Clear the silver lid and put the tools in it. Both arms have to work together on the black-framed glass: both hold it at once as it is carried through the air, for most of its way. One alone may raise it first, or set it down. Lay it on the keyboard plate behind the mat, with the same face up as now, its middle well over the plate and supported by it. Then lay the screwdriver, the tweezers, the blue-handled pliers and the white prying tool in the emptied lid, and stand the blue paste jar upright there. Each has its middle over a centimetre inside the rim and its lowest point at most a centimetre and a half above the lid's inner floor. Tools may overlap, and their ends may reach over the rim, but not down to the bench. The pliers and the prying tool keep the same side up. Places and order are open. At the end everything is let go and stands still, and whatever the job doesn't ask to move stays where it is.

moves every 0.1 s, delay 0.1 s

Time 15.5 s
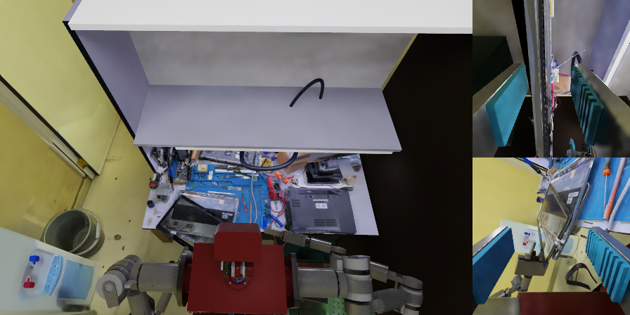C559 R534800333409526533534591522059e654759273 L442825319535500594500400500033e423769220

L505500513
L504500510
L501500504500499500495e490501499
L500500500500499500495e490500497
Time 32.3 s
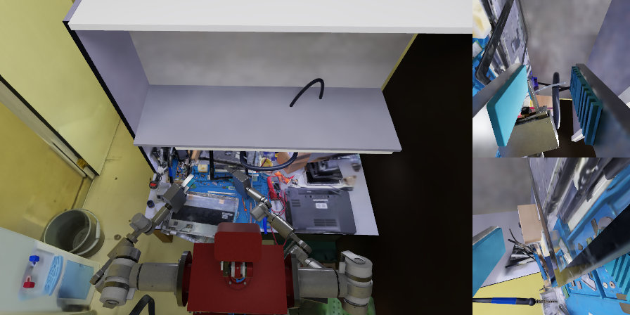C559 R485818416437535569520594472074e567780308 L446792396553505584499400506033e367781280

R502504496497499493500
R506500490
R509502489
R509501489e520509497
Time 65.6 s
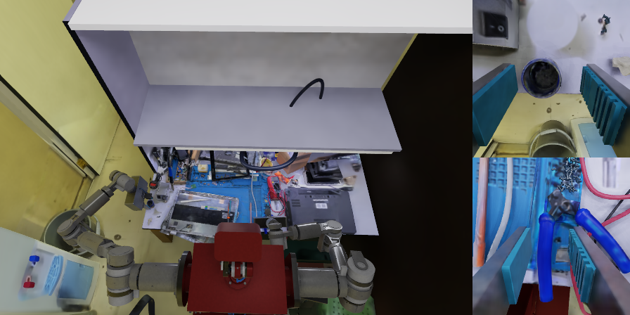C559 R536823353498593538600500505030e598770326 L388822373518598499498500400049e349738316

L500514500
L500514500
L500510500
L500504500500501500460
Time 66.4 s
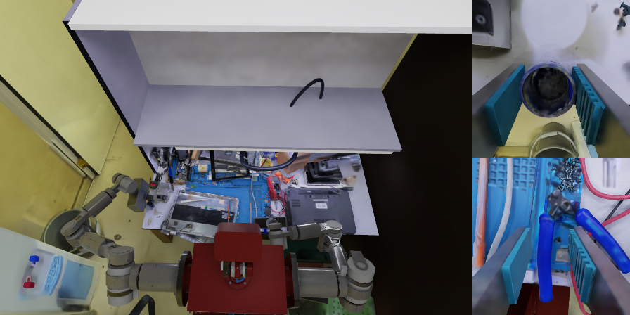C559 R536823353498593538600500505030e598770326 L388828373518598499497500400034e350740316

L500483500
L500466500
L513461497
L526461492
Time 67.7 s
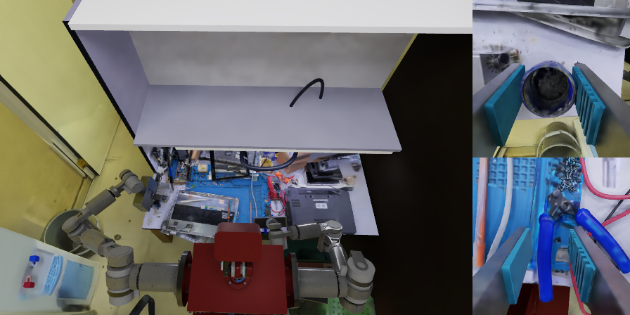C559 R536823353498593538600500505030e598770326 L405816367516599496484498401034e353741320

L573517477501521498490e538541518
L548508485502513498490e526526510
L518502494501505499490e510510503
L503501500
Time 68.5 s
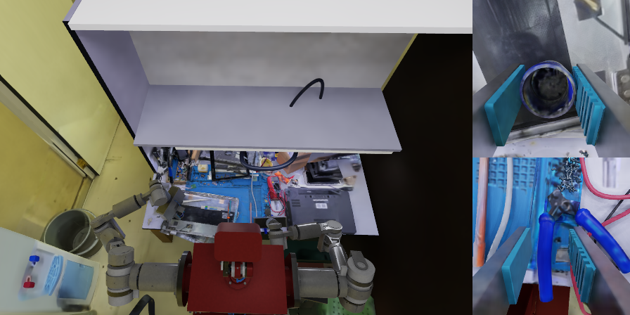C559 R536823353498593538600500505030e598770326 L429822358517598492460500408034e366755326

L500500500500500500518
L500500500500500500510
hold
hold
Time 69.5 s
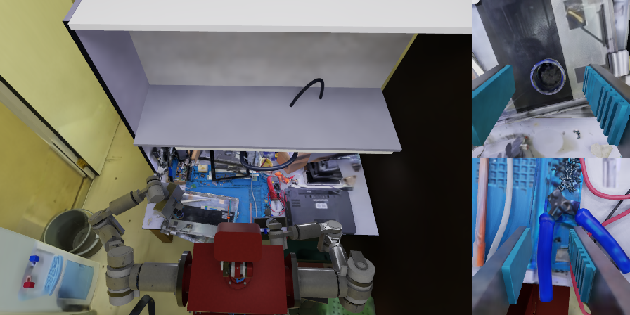C559 R536823353498593538600500505030e598770326 L429811358516598492460499408052e366750329

L496447502500499500521
L497469502501499500505
L499492501
hold
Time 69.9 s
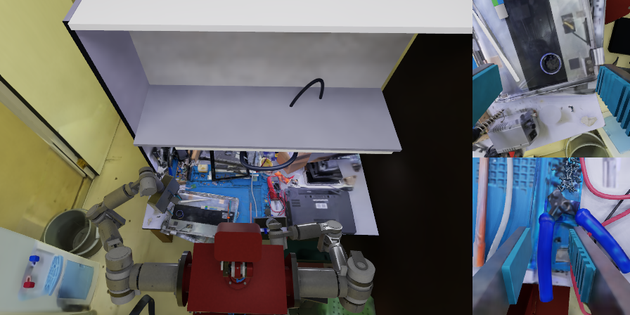C559 R536823353498593538600500505030e598770326 L428795359516598493460501408073e367744333

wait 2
R501501495496499499500e500499501
R502503483489495498500e501498502
R502502474484491498500e502497503
R501500479487493499500e502497502
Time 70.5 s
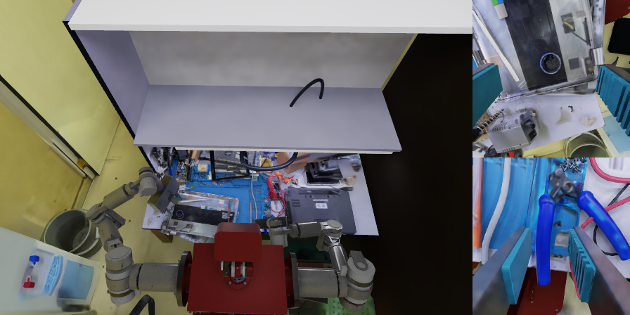C559 R536824348498596527599499511030e598769326 L428795359516598493460500408073e366744333

R500499491495498500500e501499501
hold
hold
hold
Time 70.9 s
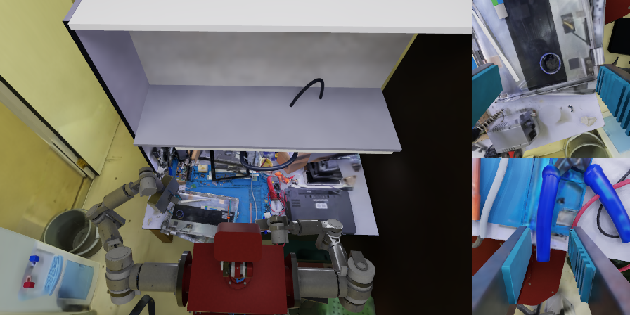C559 R537824344498598519599499515030e598769327 L428795359516598493460500408073e366744333

hold
R498504500
R495508500500499500500
R496511499
R499513499
R500514500
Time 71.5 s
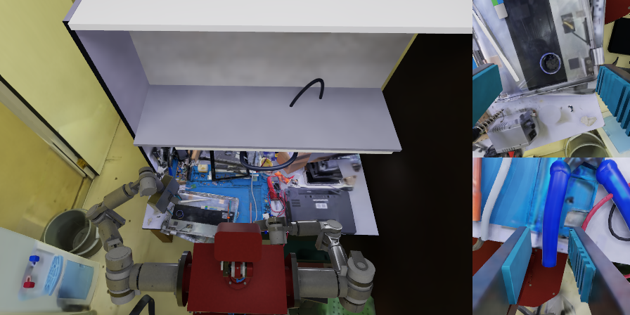C559 R535828344497598519599500516030e598770326 L428795359516598493460500408073e366744333

R500508500
R500502500500500500470
R500500500500500500470
R500500500500500501484
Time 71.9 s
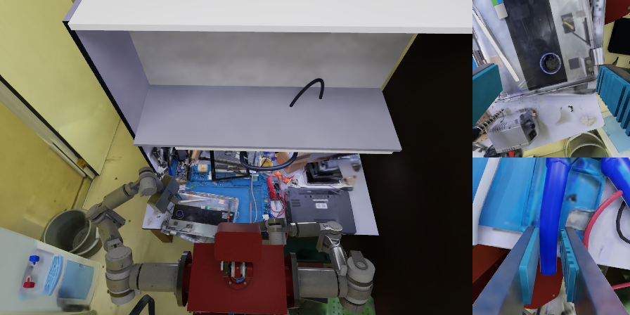C559 R535830344497598519599500516017e598770325 L428795359516598493460500408073e366744333

R500500500500500500485
R500500500500500500485
R500483500
R500466500
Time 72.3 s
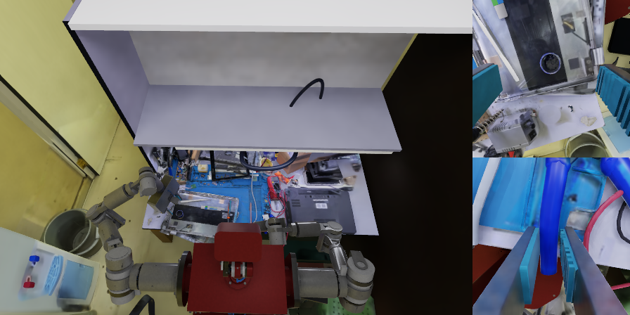C559 R535829344497598519599500515016e597770325 L428795359516598493460500408073e366744333

R485460500e474491509
R471460499e458490508
R465459497
R466459497
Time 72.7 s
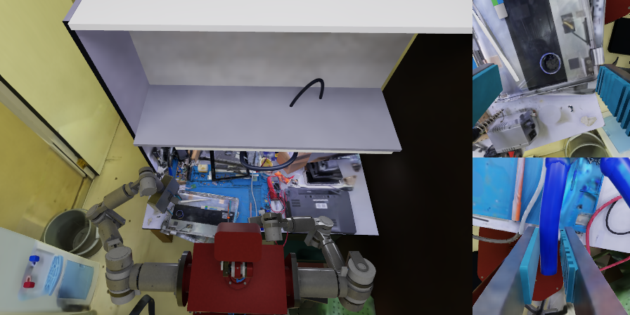C559 R528812344497598519599500515016e587765329 L428795359516598493460500408073e366744333

R481477499
R495494500
hold
hold
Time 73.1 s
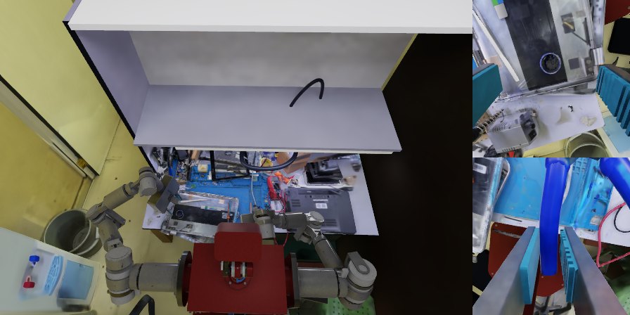C559 R521804343497598519599500516016e578760332 L428795359516598493460500408073e366744333

hold
R497500499500497500490e499499500
R488499496500490501490e497497501
R477498493499482503490e495494503
R468497490499476504490e494492503
R463496486500472505490e492491503
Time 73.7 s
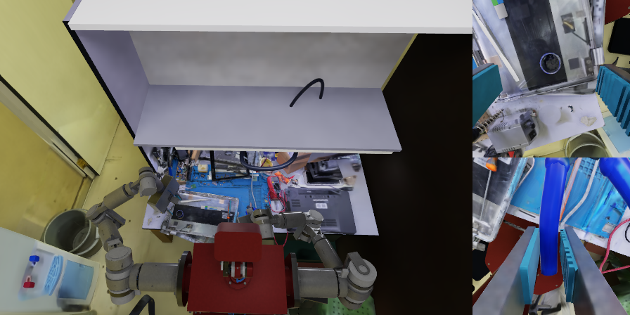C559 R512803341489598516591504540016e576758333 L428795359516598493460500408073e366744333

R462494485501470506490e492490504
R465493485501472506490e492490503
R469494485501475505490e493491503
R476495488502481504490e494493502
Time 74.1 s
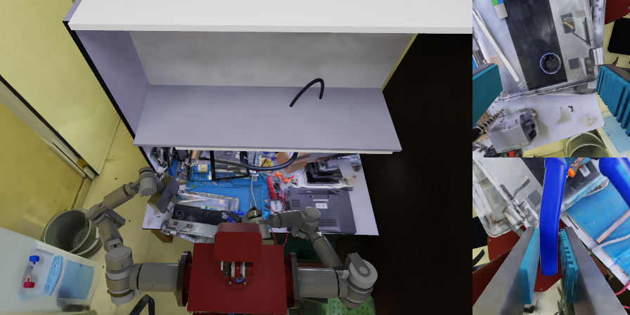C559 R498801335476596511569509572016e573754334 L428795359516598493460500408073e366744333

R486497493501489503490e497496501
R495499498500496501490e499499500
hold
hold
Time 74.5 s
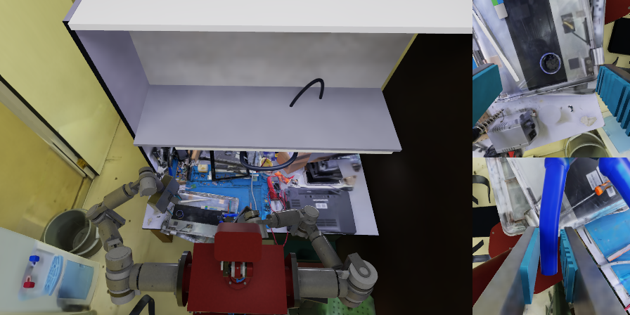C559 R493800333472596508557510581016e572753335 L428795359516598493460500408073e366744333

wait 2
R497503500500499501490e500501499
R488511501501495502490e499503498
R478521504501490503490e496505496
R472528508502487504490e495507494
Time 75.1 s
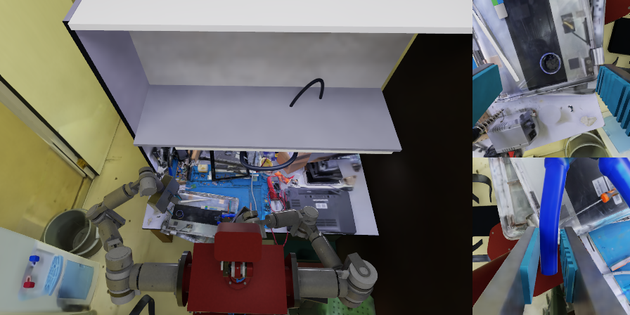C559 R489804333469595507552511585016e571754334 L428795359516598493460500408073e366744333

R470532510504485505490e494508493
R472533513506485505490e495508493
R477530514507487504490e495508493
R483524512506490503490e496506494
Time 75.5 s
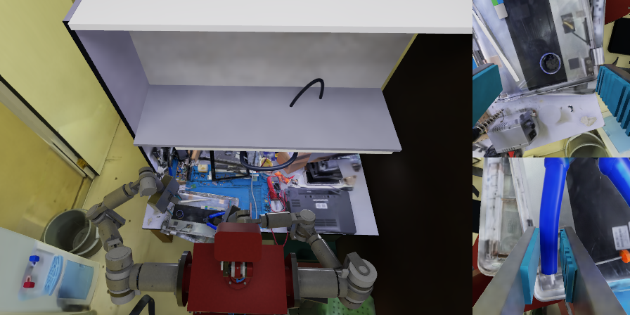C559 R477817339462592506530506595016e569757331 L428795359516598493460500408073e366744333

R490514508504494502490e498504497
R496505503e500502499
hold
hold
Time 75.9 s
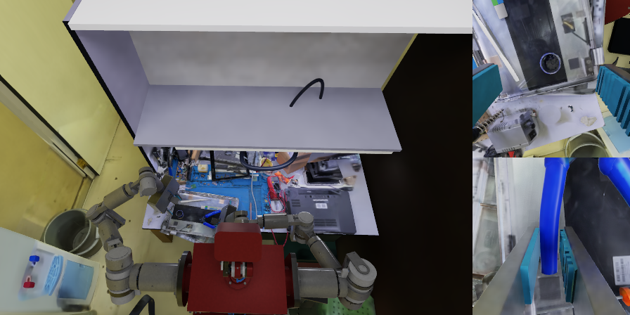C559 R473823342459591508523502597016e568758330 L428795359516598493460500408073e366744333

hold
hold
R500500500500500500514
R500500500500500500510
hold
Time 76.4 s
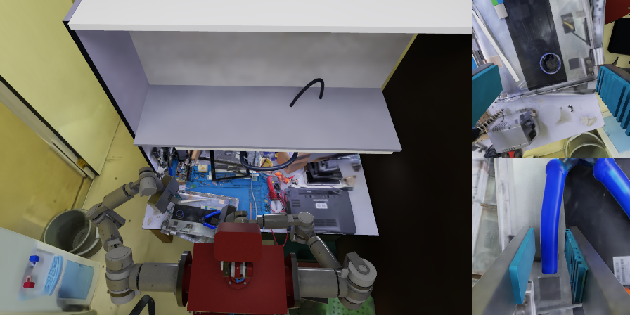C559 R473823342459591508523502597026e568758330 L428795359516598493460500408073e366744333

hold
hold
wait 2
R500486500
R500472500
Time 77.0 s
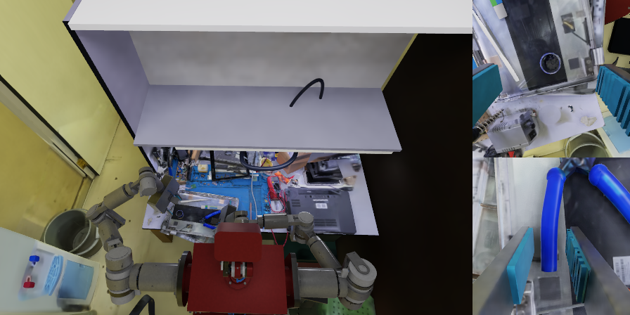C559 R473822342459591508523502597026e568758330 L428795359516598493460500408073e366744333

R500464500
R500462501
R507455500500500500540
R514448498500500500540
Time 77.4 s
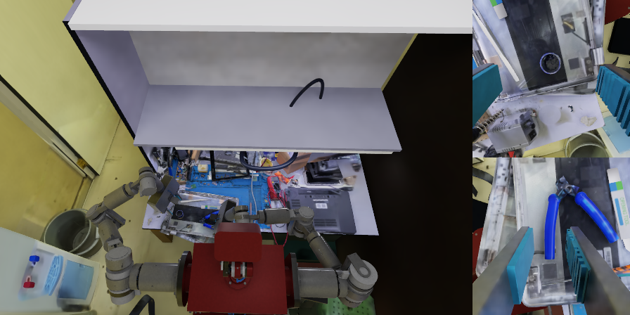C559 R474806342459591508523502597038e567751334 L428795359516598493460500408073e366744333

R509470499500500500524
R502494500500500500508
hold
hold
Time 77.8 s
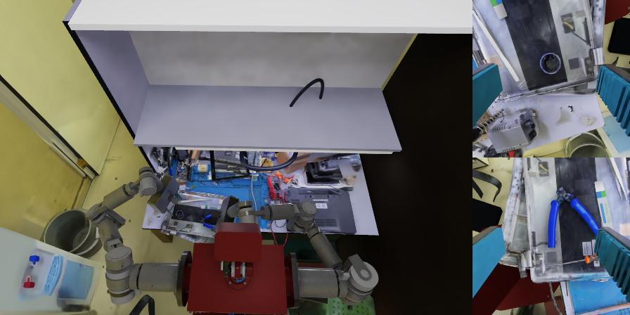C559 R476795341458591508522502597073e568746337 L428795359516598493460500408073e366744333

hold
hold
hold
hold
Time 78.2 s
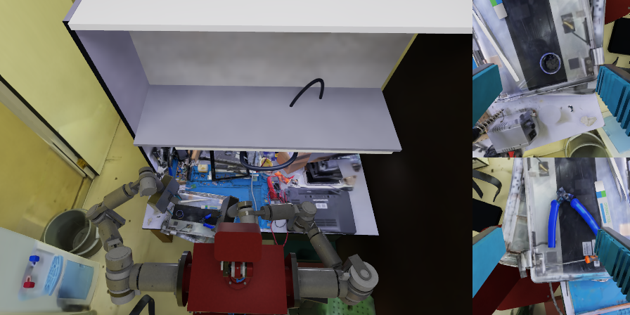C559 R476795341458591508522502597073e568746337 L428795359516598493460500408073e366744333

hold
hold
hold
hold
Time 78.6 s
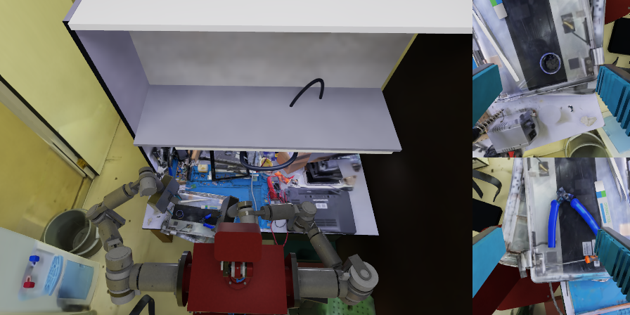C559 R476795341458591508522502597073e568746337 L428795359516598493460500408073e366744333

hold
hold
hold
hold
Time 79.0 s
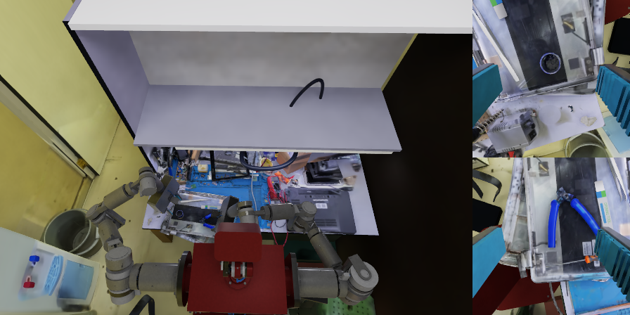C559 R476795341458591508522502597073e568746337 L428795359516598493460500408073e366744333

done
